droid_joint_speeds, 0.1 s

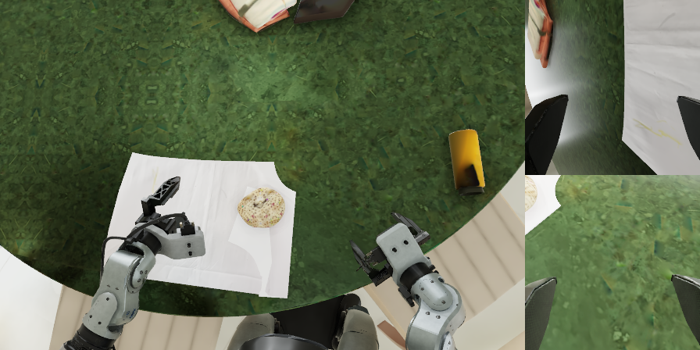R joints -24 -23 2 -53 -14 85 59, 266 -94 75, 59 54 -60, 68 -74 1, 81. L joints 29 72 35 -39 8 14 -37, 258 258 97, 76 -13 -64, -65 -2 -76, 81. Camera 181 13 849, 19 13 -97, 18 -98 -10

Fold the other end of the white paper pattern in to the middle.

[-0.24, -0.26, -0.49, 0.54, -0.02, 0.04, 0.16, 0.00, 0.43, -0.01, 0.57, 0.77, 1.09, -1.57, 0.47, 0.00]
